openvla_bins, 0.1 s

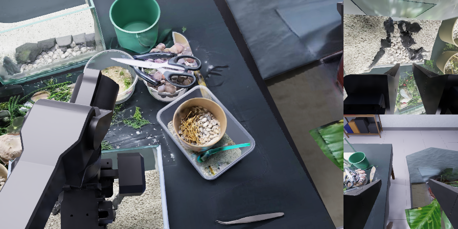R 286 -165 561, -26 -39 88, 94 -31 15, 86. L -146 120 631, -18 43 88, -98 2 -21, 22. Camera 718, 0 -43 -91

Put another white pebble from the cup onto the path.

128 128 128 128 128 128 255 129 127 124 129 128 127 66
